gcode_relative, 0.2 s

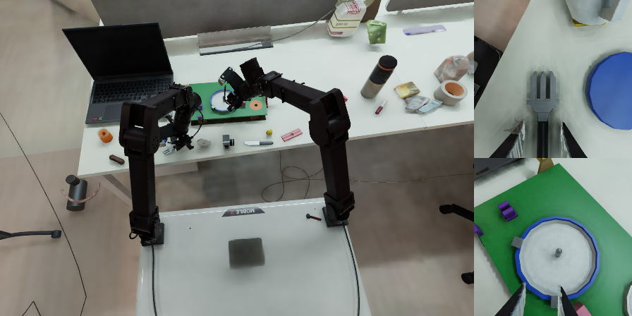R 471 1 101, 42 53 -74, 78 -63 0, 28. L 335 234 13, -19 38 -91, 87 49 3, 33. Camera -198 31 886, 46 -3 -89, -10 -100 -2

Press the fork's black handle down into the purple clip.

T1 G91 G1 X-24.7 Y-13.2 Z-6.4 A1.1 B-0.5 C4.9 S33.8
T2 G91 G1 X-0.1 Y0.0 Z-0.5 A0.0 B0.0 C0.0 S29.1
